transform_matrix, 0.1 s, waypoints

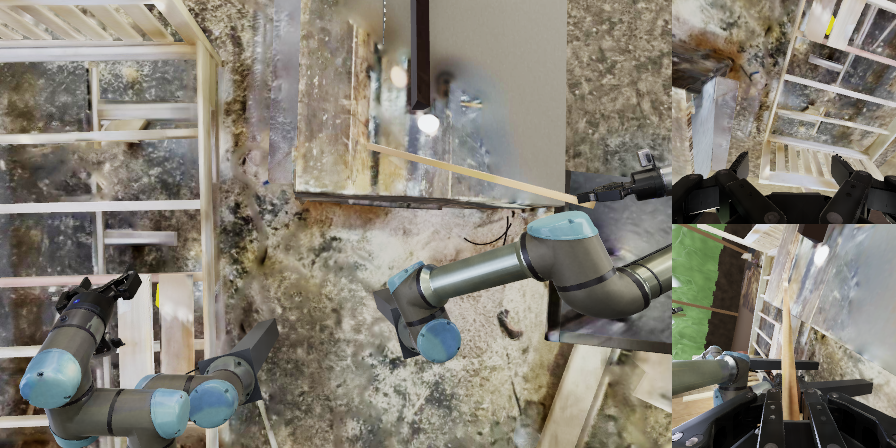R 264 -769 245, 6 86 -51, 15 -51 -85, 17. L 372 374 441, 52 1 -86, -2 100 1, 88. Camera 293 -75 1390, 6 -4 -100, -26 -97 2
right matrix: 0.986 0.154 0.057 0.264 0.030 -0.510 0.859 -0.769 0.161 -0.846 -0.508 0.245; gripper: 0.017
left matrix: -0.857 -0.015 0.515 0.372 -0.009 1.000 0.014 0.374 -0.515 0.008 -0.857 0.441; gripper: 0.088

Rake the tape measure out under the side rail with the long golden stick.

right matrix: 0.966 -0.242 0.086 0.248 -0.172 -0.361 0.917 -0.742 -0.191 -0.901 -0.390 0.302; gripper: 0.000
